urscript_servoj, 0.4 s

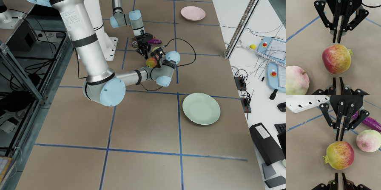R joints 44 -64 72 -31 146 -55, 449 -207 39, -25 53 -81, 76 63 17, 12. L joints -16 -139 -79 -120 -87 -31, 372 -114 43, 29 -35 -89, -77 -64 0, 11. Camera 403 -1132 1001, -3 58 -82, 100 7 1
servoj([0.7688, -1.1143, 1.2596, -0.5441, 2.5515, -0.9635]) # right
rq_move(220) # right
servoj([-0.2758, -2.4277, -1.3819, -2.0871, -1.5222, -0.5446]) # left
rq_move(222) # left

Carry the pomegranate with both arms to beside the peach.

servoj([0.7596, -1.1115, 1.2575, -0.5396, 2.5405, -0.9557]) # right
rq_move(221) # right
servoj([-0.2810, -2.4426, -1.3562, -2.0984, -1.5269, -0.5424]) # left
rq_move(220) # left
